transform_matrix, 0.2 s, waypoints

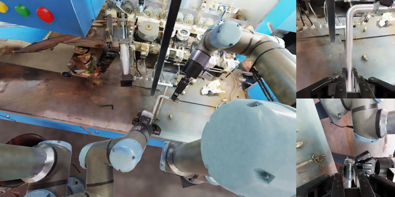R 307 -222 245, -54 54 -64, -50 41 76, 23. L 240 -108 151, 48 -43 -77, -56 -82 11, 15. Camera 70 1 768, 42 -18 -89, -19 -98 10
right matrix: -0.680 -0.497 -0.540 0.307 -0.732 0.412 0.543 -0.222 -0.047 0.764 -0.643 0.245; gripper: 0.023
left matrix: 0.675 -0.562 0.478 0.240 -0.379 -0.820 -0.428 -0.108 0.632 0.108 -0.767 0.151; gripper: 0.015

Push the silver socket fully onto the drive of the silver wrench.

right matrix: -0.678 -0.495 -0.542 0.309 -0.733 0.409 0.543 -0.219 -0.047 0.766 -0.641 0.245; gripper: 0.000
left matrix: 0.671 -0.561 0.485 0.240 -0.373 -0.821 -0.433 -0.108 0.641 0.109 -0.760 0.151; gripper: 0.000
